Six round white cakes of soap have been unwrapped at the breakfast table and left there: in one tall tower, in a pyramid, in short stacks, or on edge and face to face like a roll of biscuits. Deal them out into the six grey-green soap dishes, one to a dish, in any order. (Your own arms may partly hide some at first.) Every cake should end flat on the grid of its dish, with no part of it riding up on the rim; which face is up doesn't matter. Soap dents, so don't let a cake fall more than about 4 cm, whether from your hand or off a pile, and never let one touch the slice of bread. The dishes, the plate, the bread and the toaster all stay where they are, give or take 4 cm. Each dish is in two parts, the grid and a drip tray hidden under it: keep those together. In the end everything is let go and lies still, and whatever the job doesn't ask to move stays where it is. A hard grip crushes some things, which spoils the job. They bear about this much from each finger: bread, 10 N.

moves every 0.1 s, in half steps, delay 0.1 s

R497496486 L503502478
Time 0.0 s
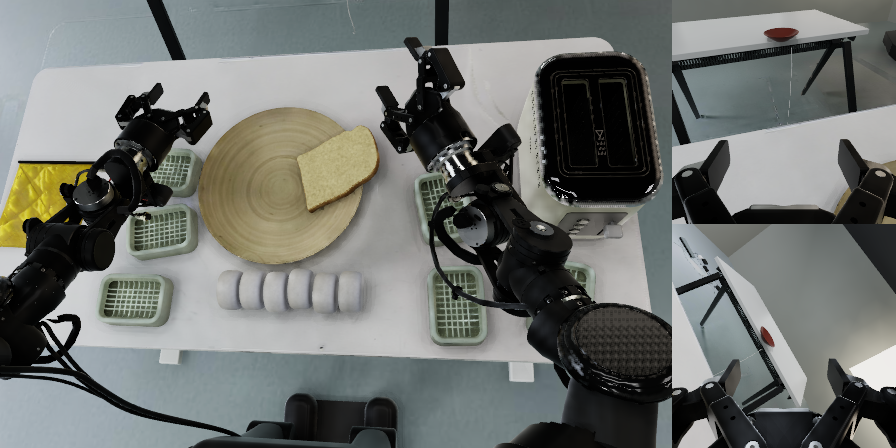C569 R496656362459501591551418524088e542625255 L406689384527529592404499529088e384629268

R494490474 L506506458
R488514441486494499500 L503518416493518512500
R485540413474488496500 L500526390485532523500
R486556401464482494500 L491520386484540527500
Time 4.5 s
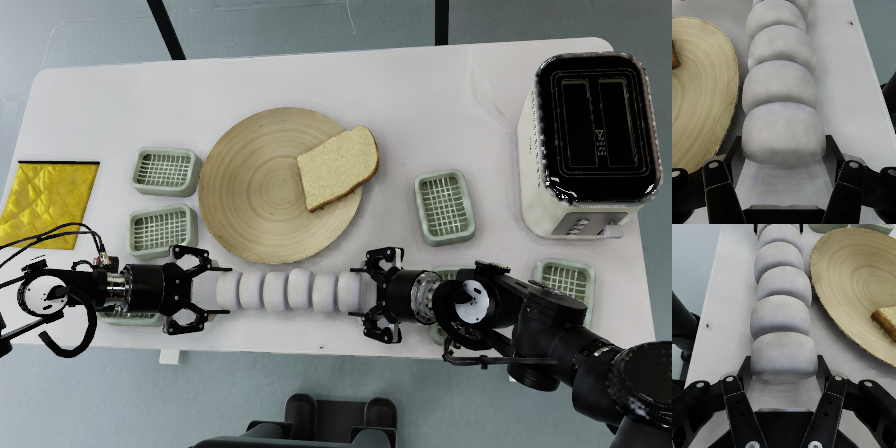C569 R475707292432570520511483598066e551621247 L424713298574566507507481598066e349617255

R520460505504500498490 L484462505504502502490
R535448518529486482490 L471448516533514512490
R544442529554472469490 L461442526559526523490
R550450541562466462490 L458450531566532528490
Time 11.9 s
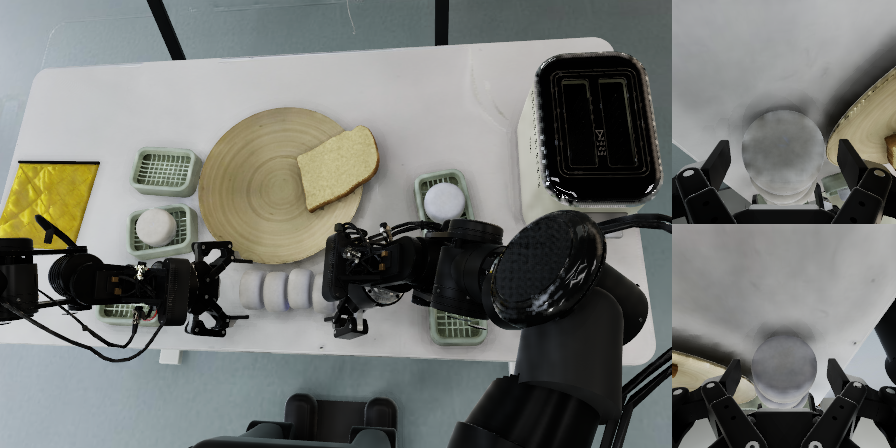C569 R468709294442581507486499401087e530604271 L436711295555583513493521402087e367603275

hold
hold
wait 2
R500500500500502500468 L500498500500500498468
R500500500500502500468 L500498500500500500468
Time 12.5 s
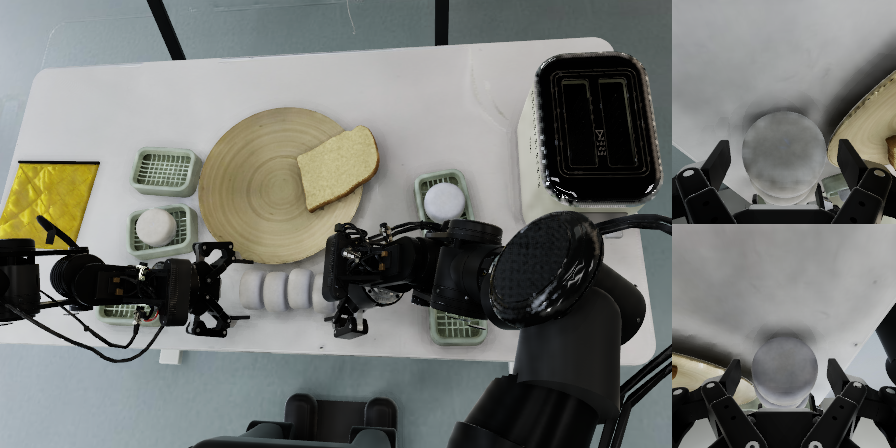C569 R468709294442581507486499401077e529605271 L437711295556582513493521402077e367603275

R502498500500500498479 L498500500500500500478
R502498500500500498490 L498498500500500500490
R512484499498502500490 L488480501498496500490
R524472497496506500491 L478464501496492500490
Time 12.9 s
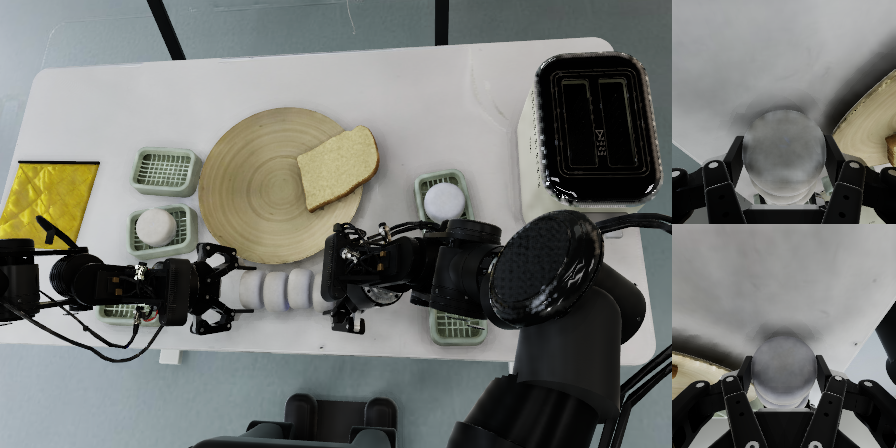C569 R469708293442581507486498401066e531603270 L436710294555582513494519402066e365602275

R538470500486538501490 L466460508482460497490
R544474499474568502490 L458464508470428494490
R542480498470580504490 L456472505465416490490
R538484496468582508490 L456480497463414488490
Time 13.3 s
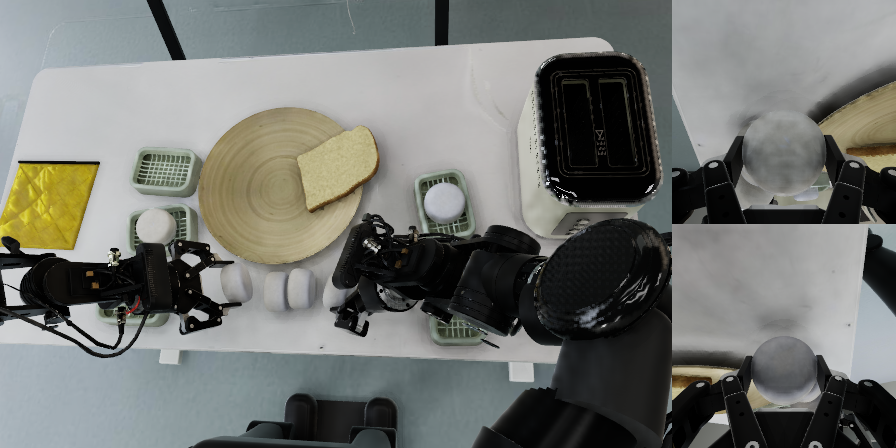C569 R476703293446582518447483417066e539600265 L430702297552583521538500407066e357597270

R536486492469582512490 L458486494463414484490
R538488494471582514490 L460488494465416482490
R536488494471582516490 L455492493467416480490
R536490494473584520490 L457492492471414476490
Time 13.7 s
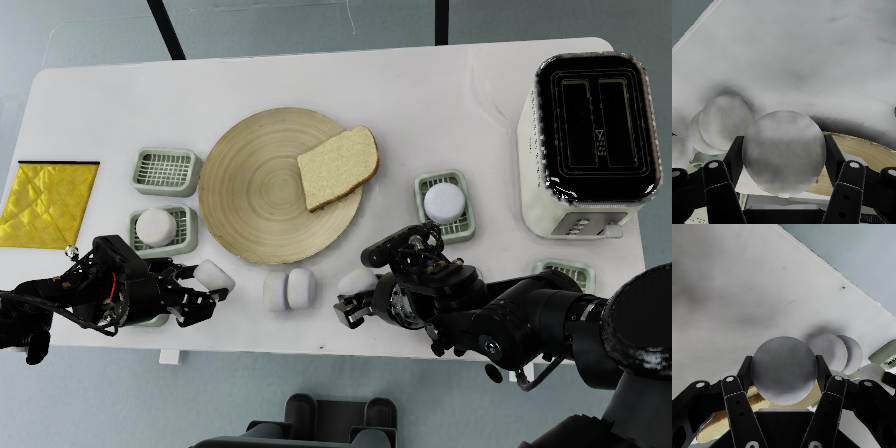C569 R483700290452582531413462469066e548601257 L422699300547583531583472451066e347598262

R536490492475582523490 L455496491470414472490
R537492490475580525490 L457496488470416470490
R538492492476580527490 L455498489472416468490
R536492492478580531490 L457498488476416465490
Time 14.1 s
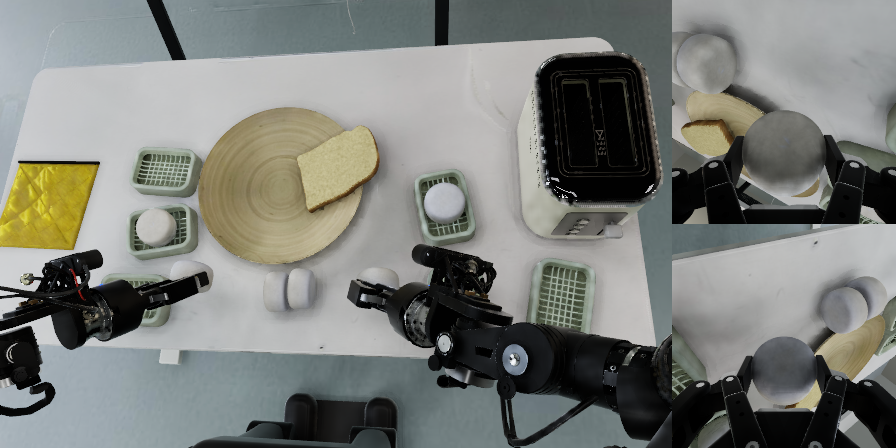C569 R488698289460581543422445530066e555603247 L412696302542580543584447516066e341601253

R536492492480580535490 L457502486476418463490
R535494490482580537490 L459502484478420459490
R535496490482578539490 L457504484479420457490
R533496488484576541490 L457506481481420455490
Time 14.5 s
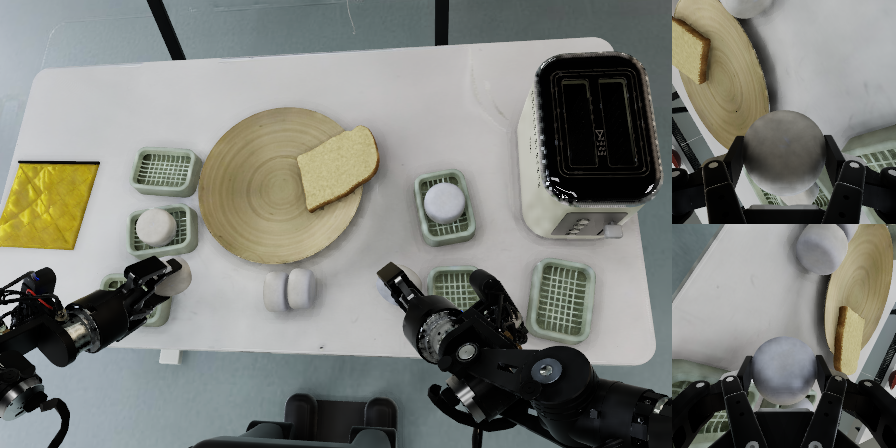C569 R494696289467577555471437572066e560608238 L402695303536575556538433564066e337607243

R535496490486574543490 L459508480483422453490
R533496488489574547490 L461510478485422449490
R535498488491574551490 L463510478487424445490
R533498488493570552490 L465512476489426445490
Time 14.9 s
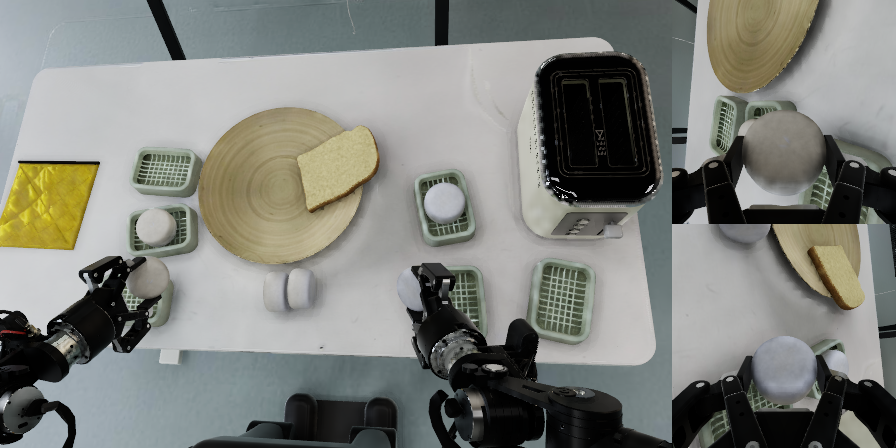C569 R500693289475571566536444574066e562612228 L392695302527567569470438572066e336613230

R535500488493570554490 L463514478491428442490
R533500490495570556490 L467512480494430438490e513538415
R533502490499566558490 L461514484496430438490e521540409
R532504492502564560490e493530442 L464526470494430434490
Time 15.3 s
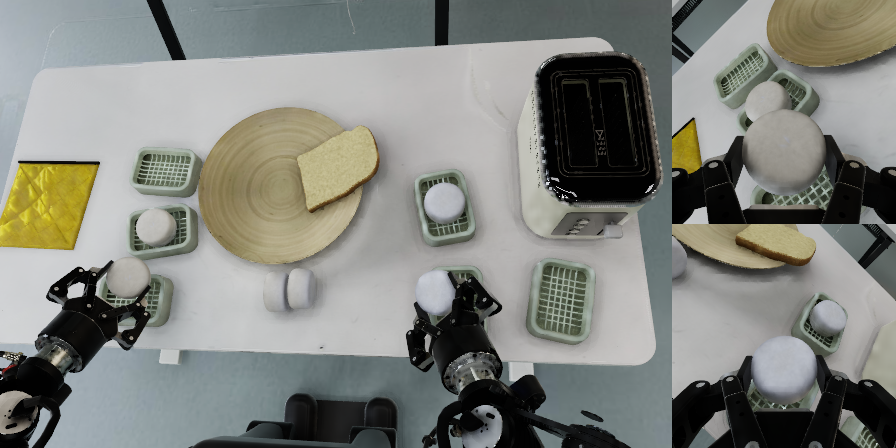C569 R508692289483564575586472543066e562617218 L384695301516558580416466542066e337620217

R534512492501556554490e490530440 L464530474496438440490
R533520488501550550490 L461528486503446446490
R521528489500528528490 L473534490502468468490e533530446
R508528496501508510490 L487536491499488488490e534530458
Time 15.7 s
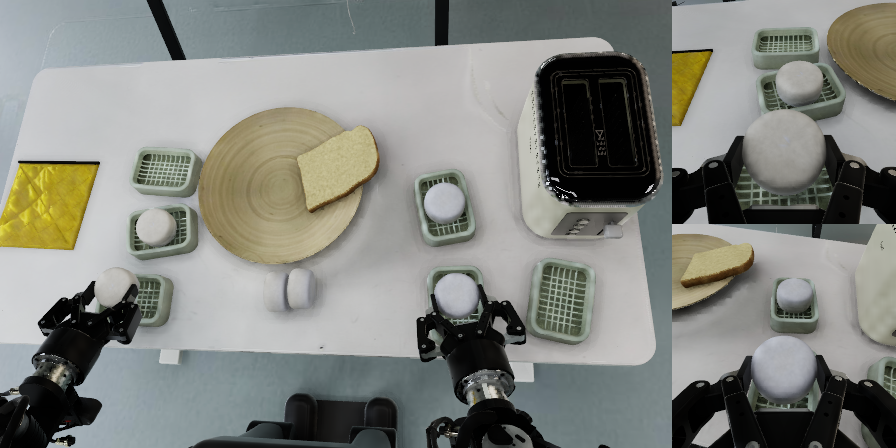C569 R516695288490559580599502511066e561621210 L377700299506553585400500507066e342624206

R498514500 L503528486496496494490
R496504500e493512486 L502510496
R494498500e495508486 L500498502
hold
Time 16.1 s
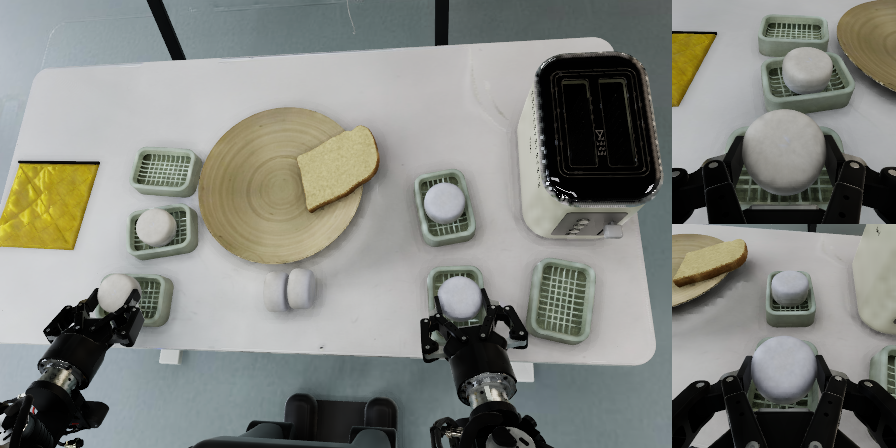C569 R516697288490559580599503510066e560623208 L377704297506554584400503506066e345627202

R496498500
R496496502
R496498502
R496498502
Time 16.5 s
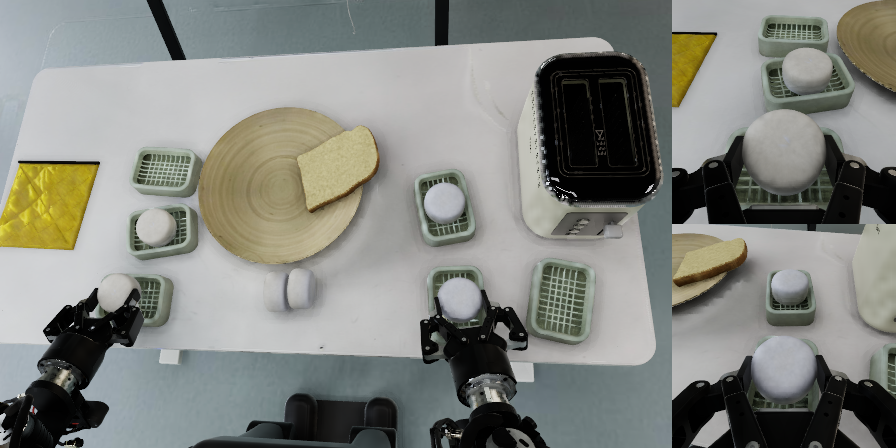C569 R516697288490559580599504510066e560623208 L377704297506554584400503506066e345627202

hold
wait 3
R502510500 L500512500
R504522498 L500522500
R504528498 L502528500
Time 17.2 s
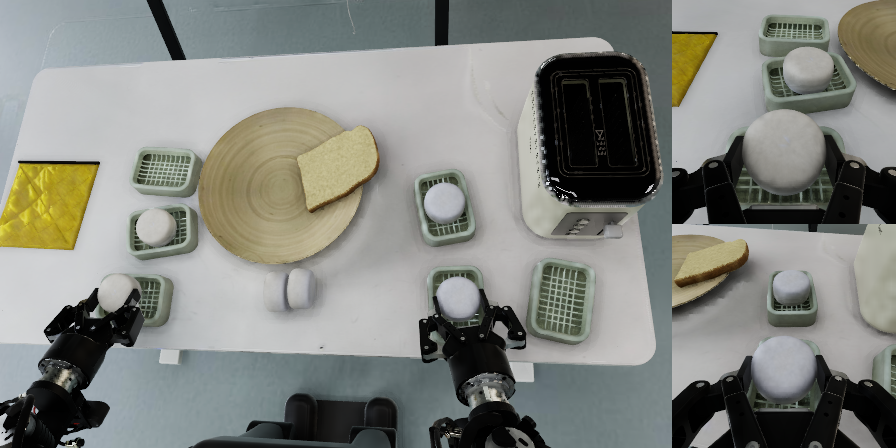C569 R516699288489558581599504510066e559625207 L377706297506554584400502505066e346628202

R500530496e485526483 L502526502e521522491
R500522498e485524479 L502518502e523520487
R502518496 L504518496
R502510496 L504512496
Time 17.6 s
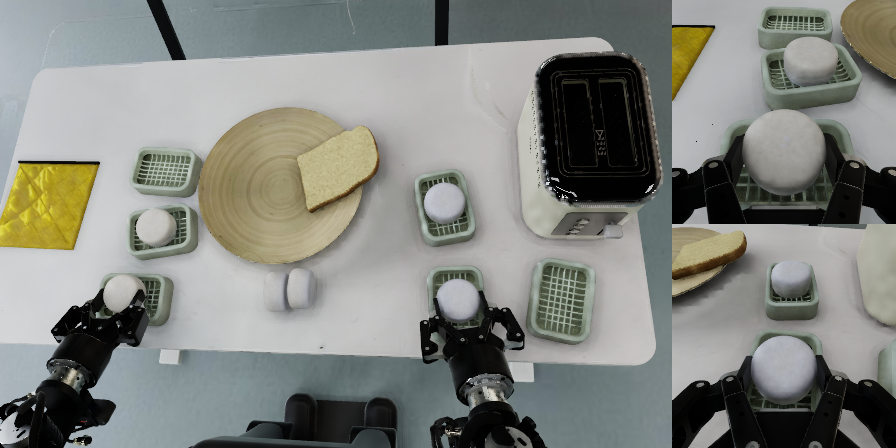C569 R516703288489558581599504510066e557628205 L377710297506554584400502506066e349631201

R500504498
hold
hold
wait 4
R502502498500502500523 L500500500500500500522
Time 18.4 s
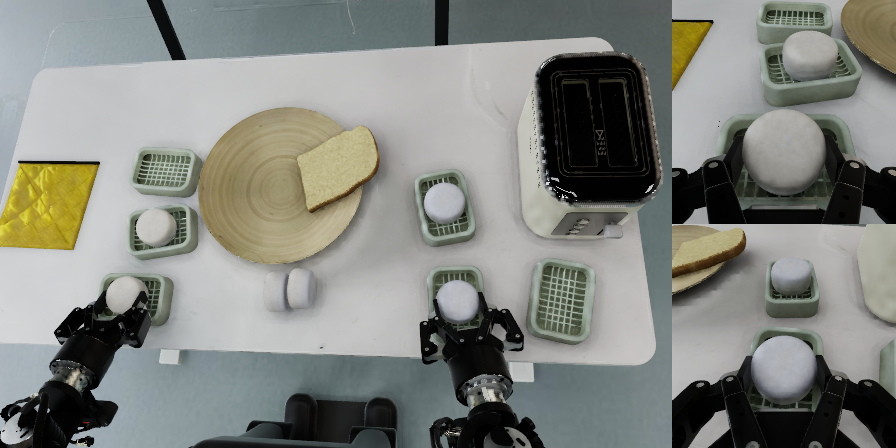C569 R516703288489558581599504510066e557629205 L377710297506554584400503506066e349632200

R502500498500500500523 L500500500500500500522
R500498500500500500517 L500500498500500500516
Re495506484 L500498498
R496480500e497498482 L502476498e501494484
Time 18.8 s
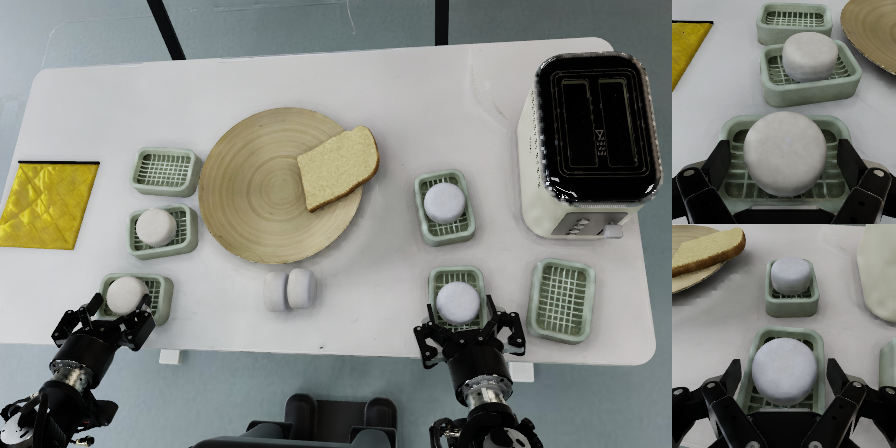C569 R516703288490558581599503510087e557628205 L377710297506554584400503506086e349631200

R488464497498498500500 L504456498498502502500e497486480
R458458504493476490500 L538448494491530511500
R432460510489454481500 L568446492483556521500
R417466515491442481500 L580454501485568523500
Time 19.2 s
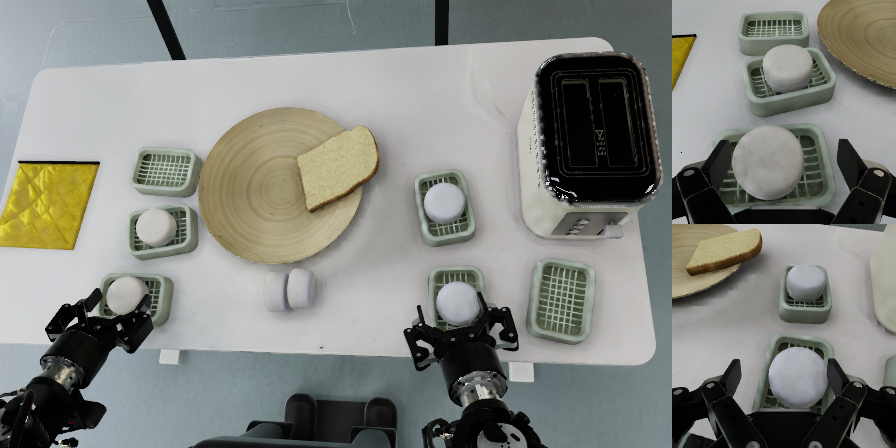C569 R507697288480564574596499526087e558625207 L385701296518561577403497526086e345627203

R417474517493438482500e509490548 L587468507489572521500
R417484517497436484500e503498554 L587482509495574520500
R417486521499436486500 L587486515499576516500
R419492519501434488500 L587492517503576510500
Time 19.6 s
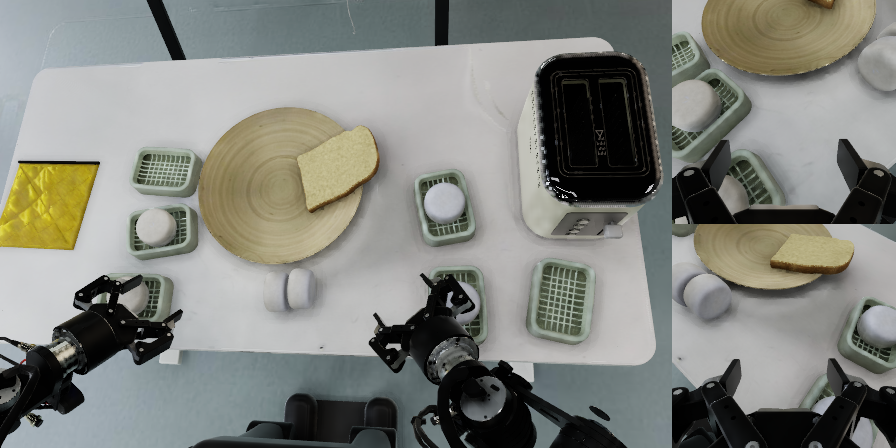C569 R489695288457571555573492568087e559624218 L406699293548571552433491573086e339622218

R415490523506434492500 L585490523508576508500
R415496521508436494500 L589496521510574501500
R413496521510436497500 L593496523514574495500
R415500519510442501500 L591502521514566493500
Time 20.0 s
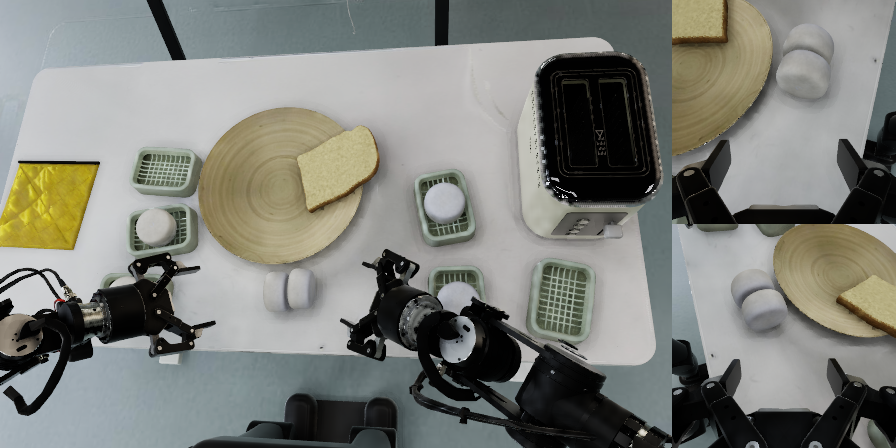C569 R472695290438572532532486594087e555626233 L425701293568570521483487598086e342622236

R417502519508450504500 L589504521514556491500
R437508514504472502500 L571508514508532492500e542506568
R459510512504492500500 L551510511504510496500e529500546
R480508503 L523500517
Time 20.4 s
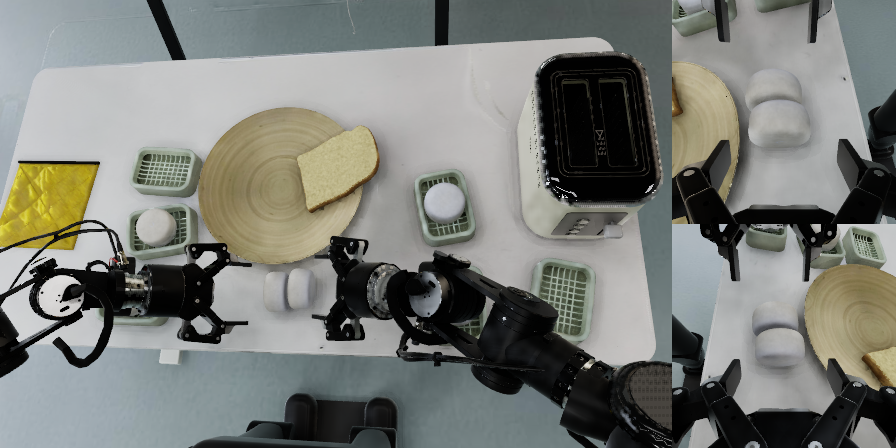C569 R460697293432570520510483598087e549629244 L439704295574567506508482598086e349625249

R492500502 L511496509
hold
hold
hold
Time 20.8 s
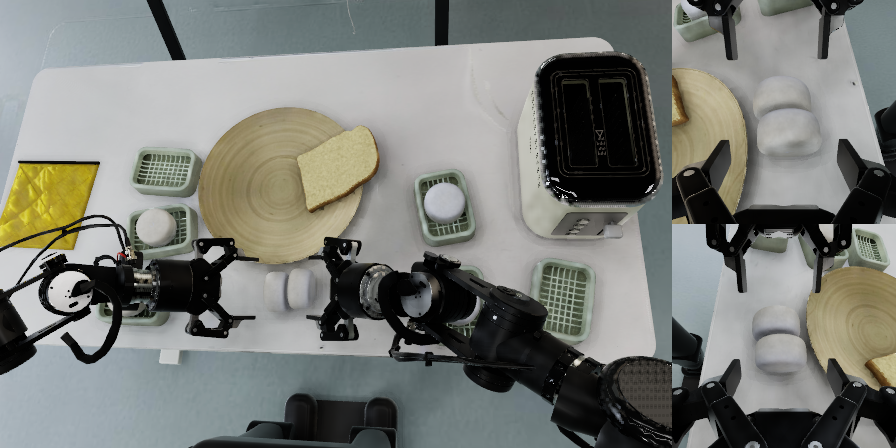C569 R459697293432570520510482598087e547630245 L440703296575566507508481598086e351625251

R492516504500498500500 L506518500500498500500
R486534507500494500500 L512534501
R482542503 L520542497
R480540503 L522540499
R482530501 L518530497e521508515
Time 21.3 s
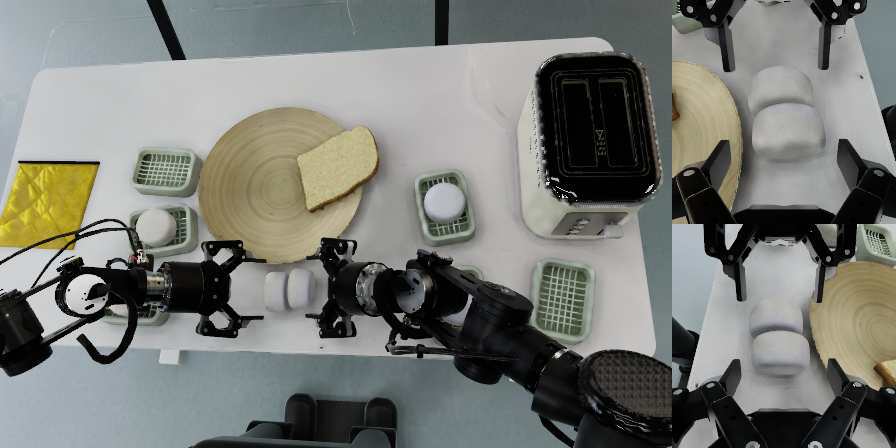C569 R456704294431570518508482598087e544633247 L443710297574567508507481598086e354628252

R488522499 L512522497e513500515
R494510500e495498510 L507504510
R498504498e498494508 L504498508
hold
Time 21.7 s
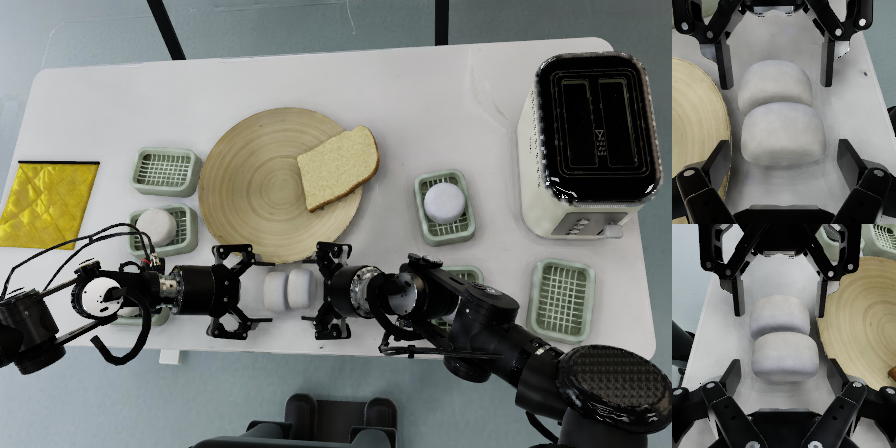C569 R455707294431570518508483598087e541635248 L444713297574566507507481598086e357629253

hold
hold
R502498502500500500468 L500498500500498500468
R502498502500500500468 L500498500500498500468
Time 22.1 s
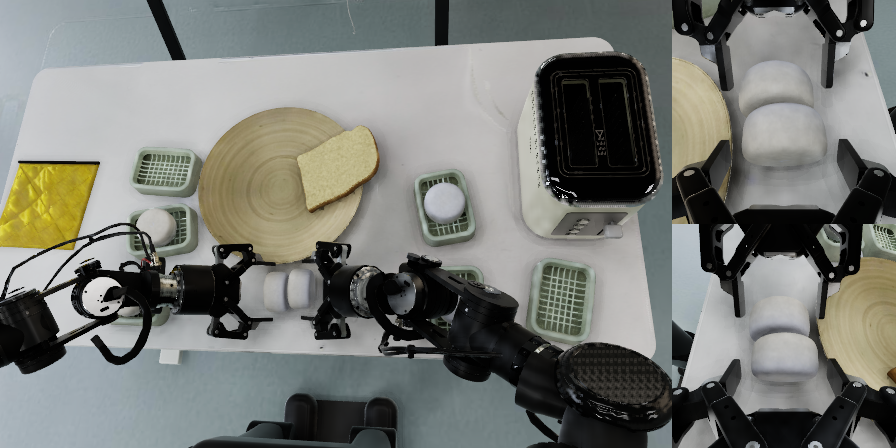C569 R455707294431570518508482598077e541634249 L444713297574566508507481598077e357629253

R502498500500500500479 L500498498500500500478
R500498500500500500490 L498500498500500500490
R502476500500500500490 L498482500500500500490
R502454500500500500490 L498464502500500500490
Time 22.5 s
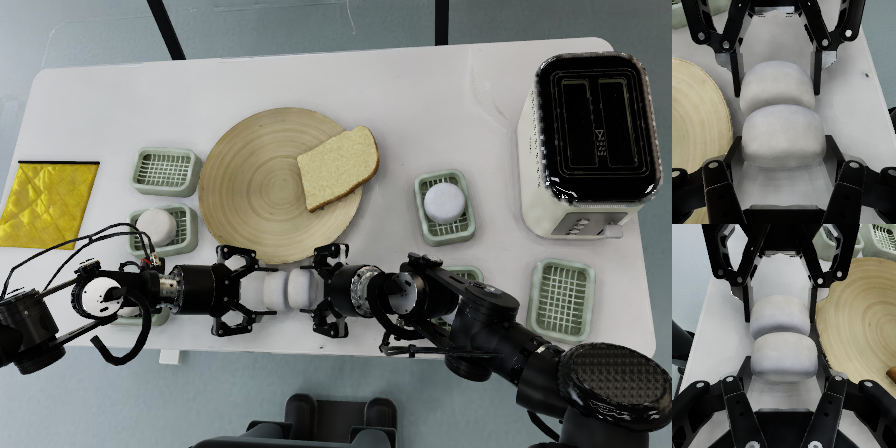C569 R455705294431571517508483598066e543632248 L444712296574567507507482598066e355627254

R534428502522488493490 L478442529517504509490e471452516
R564416500539476486490 L457432551533510518490e463436518
R596434500551470477490e568406470 L442440572548516525490
R610456498556466471490e560408458 L438458576552518531490
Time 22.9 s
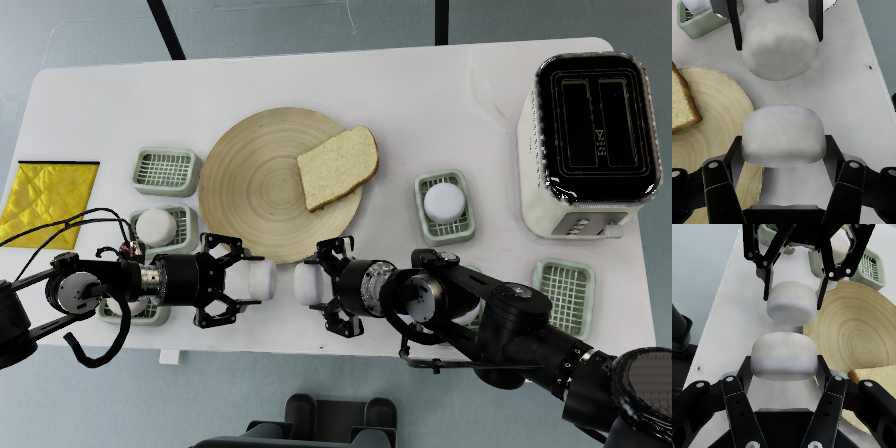C569 R465691293434571525490459591066e552621244 L437701304567572516517464592066e351619256

R618474495556464467490 L436470574550520535490
R618480495554464467490 L438472576548522535490
R620490491550464465490 L438476576546522539490
R620494489550464463490 L438480576545522541490
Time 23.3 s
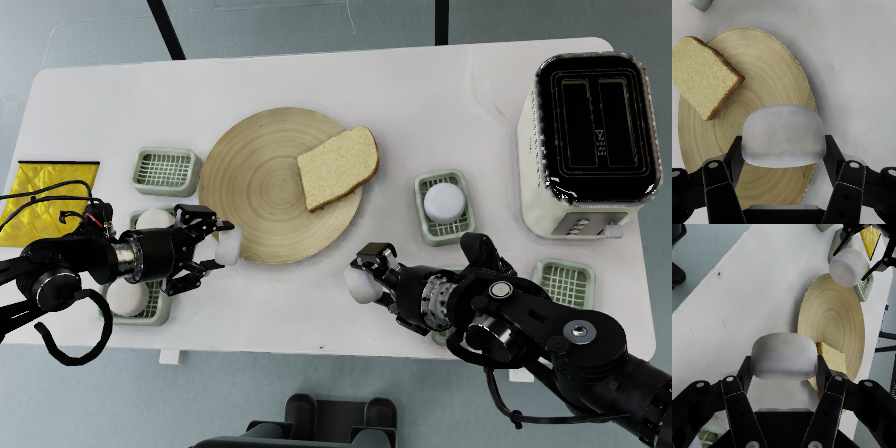C569 R489688291443573537454434559066e561606234 L423697319549580533544444570066e348611259

R620500489548464461490 L442482576541522542490
R620502489546464459490 L440484578539522546490
R622506489544464457490 L441486580535522548490
R622508489541464455490 L445486579533524548490
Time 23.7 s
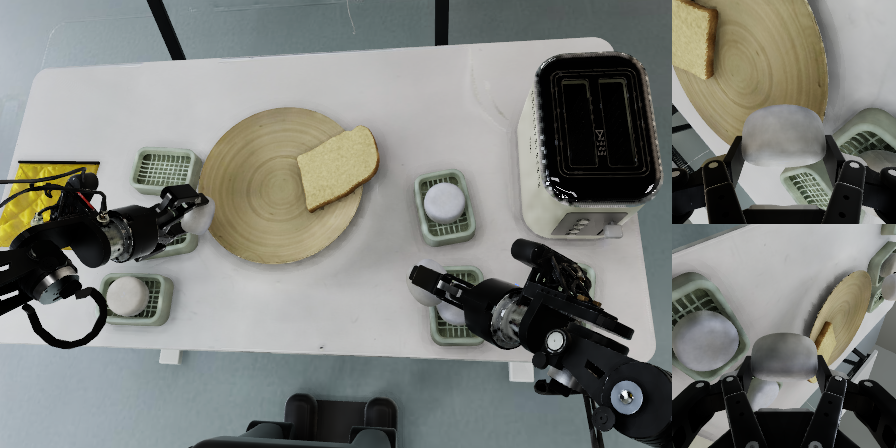C569 R513688289452573549423438516066e564597224 L409695333528583548573449545066e351606263

R620512489541464453490 L445488579531524550490
R618514489539464452490 L446492577527522551490
R617520487537464450490 L448496577525522553490
R616522489535464450490 L448500575521522555490
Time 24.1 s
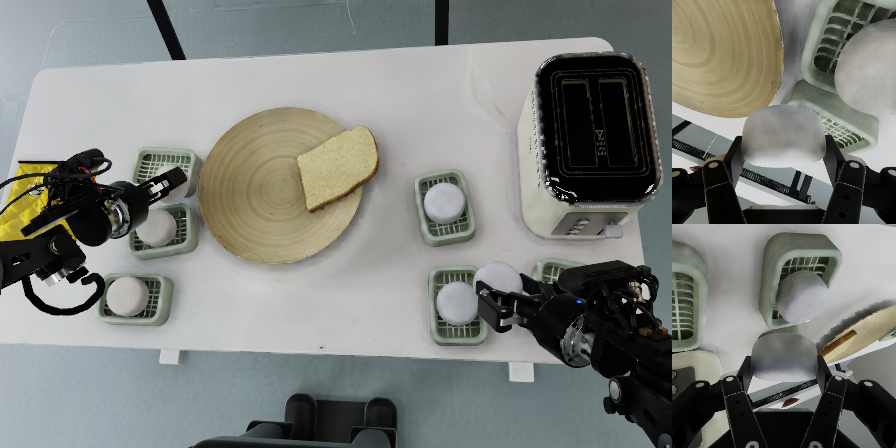C569 R537691288462571559407471476066e564594220 L395695348505579561595477523066e357604269

R607532488526472458490 L456510569515516543490e554502535
R599538488518480469490 L464518564512510529490e554514527
R558542491509490483490 L487516545509506514490
R524540493 L501522520
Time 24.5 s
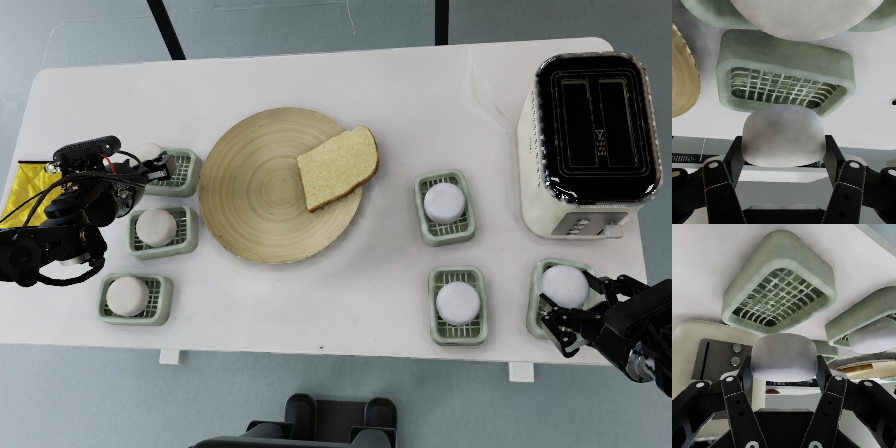C569 R557697287470570565408499460066e565597220 L387698360491573568599498514066e365606273

R500524496 L504520502
R498510498 L502508498
hold
hold
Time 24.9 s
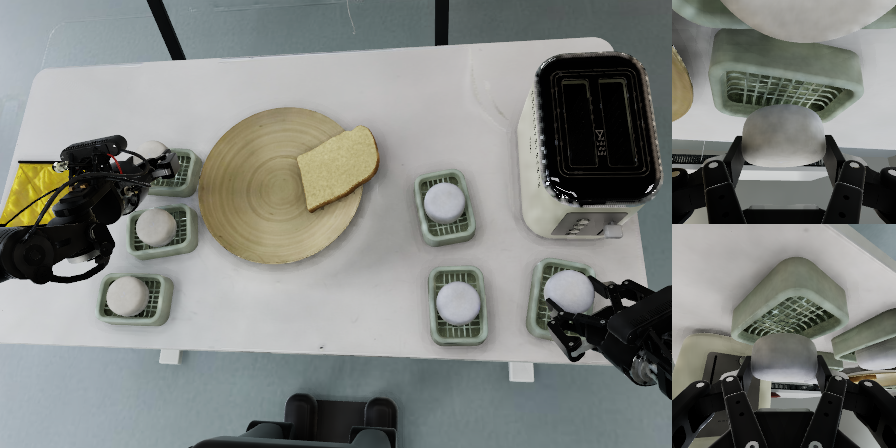C569 R557700287470570565409498459066e564601222 L387701360492574567599499514066e367609273

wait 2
R502512498 L500510500
R504522496 L496522500
R502528496 L498528500
R498528498 L500530498
R498522498 L504524498
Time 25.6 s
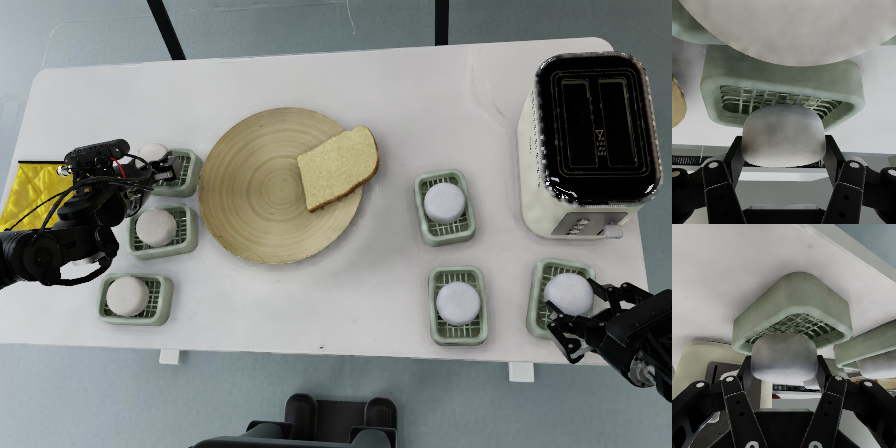C569 R558705286470570565409499459066e564604223 L386705361492573568599498514066e368612273

R498516498 L502516498
R498508500 L502508498
hold
hold
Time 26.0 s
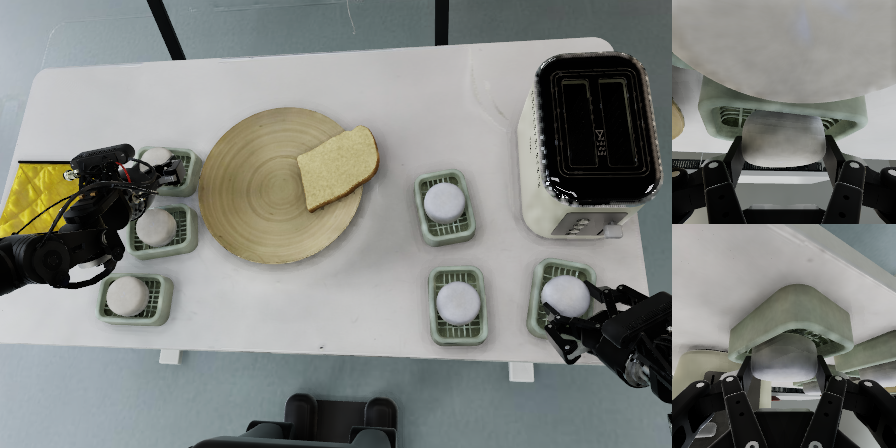C569 R558707286470570565409498459066e564606224 L386707360492574567599498514066e370614273

hold
hold
R500500500500498500523 L500498502500500500522
R500498500500498500523 L500498502500500500522
R500498500500500500517 L500498500500500500516
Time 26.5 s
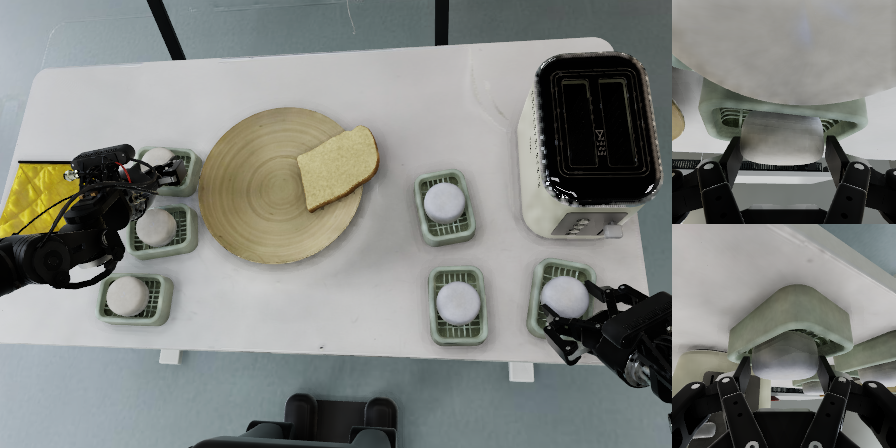C569 R558707286469570565409498459084e564606224 L386707360492573567599498514084e370614273

hold
R504476496 L496474504
R506454494 L490450509
R517428481 L465424522
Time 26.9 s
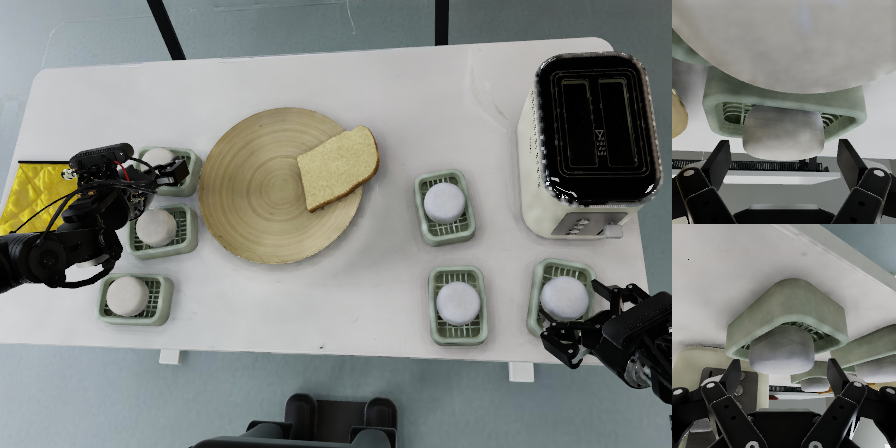C569 R558702285469570564409498459087e564602222 L386703360492574567599499513086e367610273

R522412467 L446410533
R524430469 L448424533
R519454477 L463446526
R507478490 L484476509
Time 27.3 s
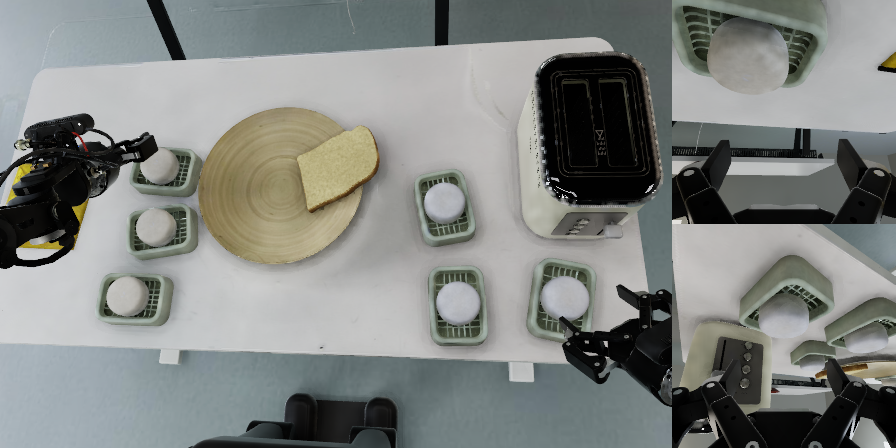C569 R561689280469570564409498459087e564591216 L378690365492574567599499513086e362601273

R504490498 L494490504
hold
hold
hold
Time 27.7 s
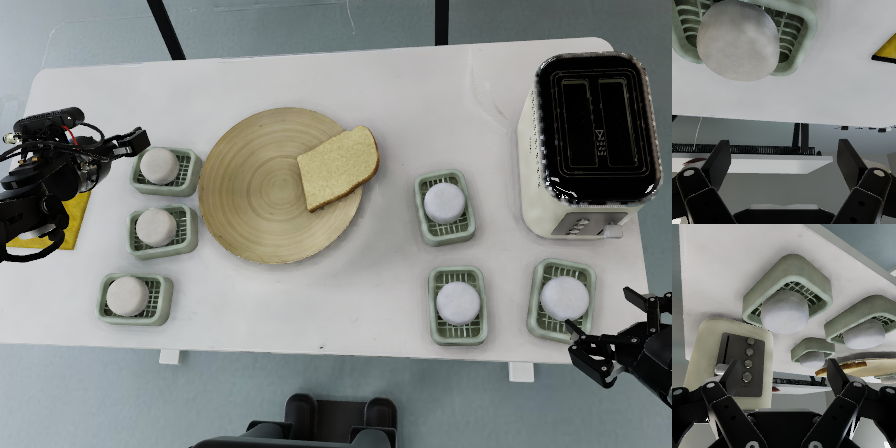C569 R561688279469570565409498459087e564589215 L377689366492573567599499514086e361600273

hold
hold
hold
hold
